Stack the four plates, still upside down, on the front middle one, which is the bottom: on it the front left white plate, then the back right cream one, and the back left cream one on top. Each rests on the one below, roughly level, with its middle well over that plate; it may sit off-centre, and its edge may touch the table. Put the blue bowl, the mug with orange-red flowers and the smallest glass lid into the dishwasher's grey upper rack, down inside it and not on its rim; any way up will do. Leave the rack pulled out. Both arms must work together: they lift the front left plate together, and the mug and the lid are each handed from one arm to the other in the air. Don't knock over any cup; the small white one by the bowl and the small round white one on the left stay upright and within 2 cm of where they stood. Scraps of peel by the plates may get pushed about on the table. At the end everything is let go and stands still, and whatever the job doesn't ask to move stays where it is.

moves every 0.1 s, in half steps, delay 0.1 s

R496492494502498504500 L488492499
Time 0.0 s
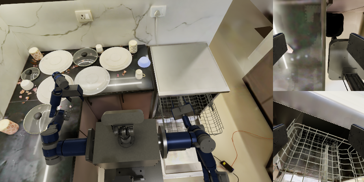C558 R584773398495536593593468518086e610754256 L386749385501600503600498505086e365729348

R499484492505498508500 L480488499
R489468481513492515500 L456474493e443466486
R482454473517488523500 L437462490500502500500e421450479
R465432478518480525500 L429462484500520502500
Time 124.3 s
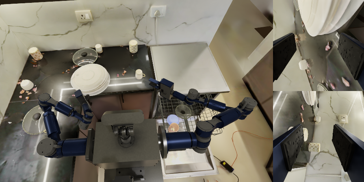C558 R525725411422513561490401509040e650696336 L392741394452546575526589462059e362696356

hold
hold
hold
hold
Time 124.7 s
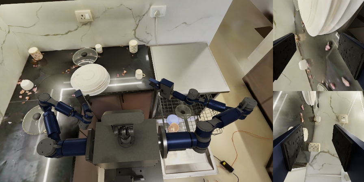C558 R525725411422513561490401509040e650696336 L392741394452546575526589462059e362696356

hold
hold
hold
hold
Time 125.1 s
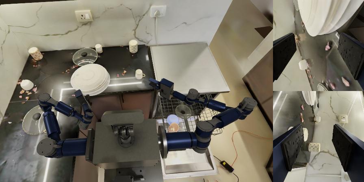C558 R525725411422513561490401509040e650696336 L392741394452546575526589462059e362696356

hold
hold
hold
hold
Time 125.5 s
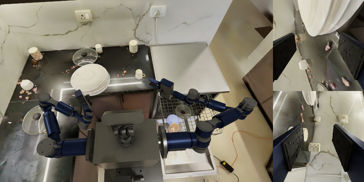C558 R525725411422513561490401509040e650696336 L392741394452546575526589462059e362696356

done
